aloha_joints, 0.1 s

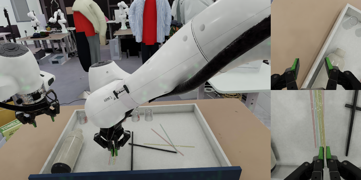R joints 37 18 14 -109 -5 127 52, 396 67 58, 0 1 -100, 6 -100 -1, 4. L joints -50 -29 34 -147 47 131 -76, 469 341 158, 37 20 -91, 49 -87 0, 55. Camera -97 -48 556, 89 4 -45, 1 -100 -7
[-0.873, -0.500, 0.602, -2.564, 0.818, 2.288, -1.319, 0.67, 0.654, 0.323, 0.247, -1.900, -0.095, 2.211, 0.905, 0.05]

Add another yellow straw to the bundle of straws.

[-0.873, -0.500, 0.602, -2.564, 0.818, 2.288, -1.319, 0.67, 0.677, 0.368, 0.244, -1.847, -0.113, 2.196, 0.935, 0.01]
